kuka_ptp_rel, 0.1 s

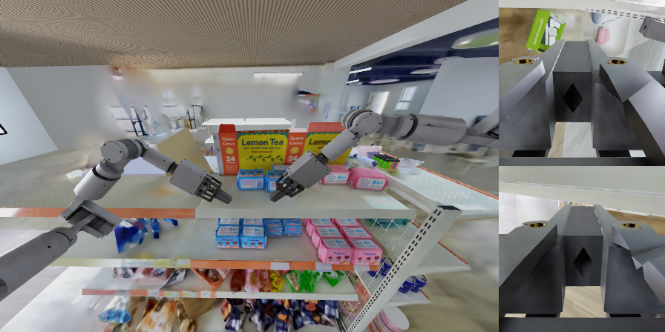R joints 21 45 3 -101 111 58 74, 515 -84 448, 14 61 -78, 10 -79 -60, 0. L joints 22 59 -59 -103 -95 77 -85, 510 92 444, -6 -82 -56, 10 -57 82, 0. Torso joints 138. Base. Camera 96 -1 779, 90 2 -44, 1 -100 -1

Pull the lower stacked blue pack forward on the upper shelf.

R: PTP_REL {A1 -0.01, A2 0.00, A3 0.24, A4 1.09, A5 0.29, A6 0.45, A7 -1.14}
L: PTP_REL {A1 -0.85, A2 0.18, A3 0.35, A4 0.79, A5 0.09, A6 0.42, A7 0.44}
